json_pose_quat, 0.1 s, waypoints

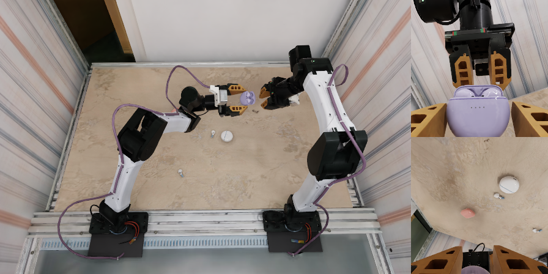R 369 -207 223, 21 50 -84, -96 -7 -28, 23. L 368 -136 235, -5 -98 22, -94 -3 -35, 49. Camera -174 0 939, 49 0 -87, -1 -100 0
{"right": {"position": [0.369, -0.207, 0.223], "rotation": [0.268, -0.727, 0.627, 0.085], "gripper": 0.023}, "left": {"position": [0.368, -0.136, 0.235], "rotation": [0.458, 0.344, -0.524, 0.631], "gripper": 0.049}}

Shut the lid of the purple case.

{"right": {"position": [0.369, -0.195, 0.233], "rotation": [0.335, -0.664, 0.647, 0.167], "gripper": 0.022}, "left": {"position": [0.368, -0.137, 0.226], "rotation": [0.467, 0.364, -0.525, 0.612], "gripper": 0.006}}
